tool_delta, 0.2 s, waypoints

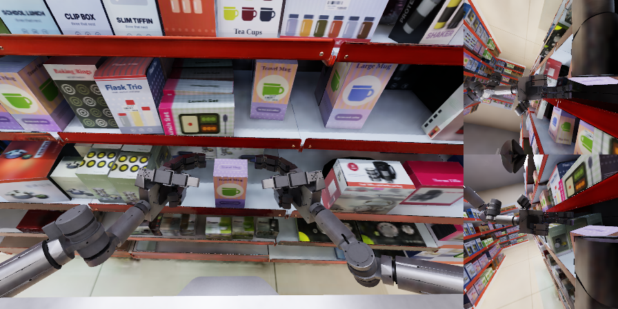R 102 562 378, -98 -7 -17, 14 -89 -44, 162, tips -101 4 163, -213 -170 116, -194 -198 114, -52 -80 41, -35 -101 42. L -97 561 380, 98 -6 -20, 15 85 50, 168, tips -105 4 160, -206 188 108, -183 212 108, -47 84 40, -29 104 40. Base. Camera 560, 1 75 66, 100 -1 0

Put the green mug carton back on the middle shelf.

R509482498500500500500t499500500i500500500m500500500r500500501l500500500 L510518499500500500500t499500500m500500500r500500500l500500500 B500500500
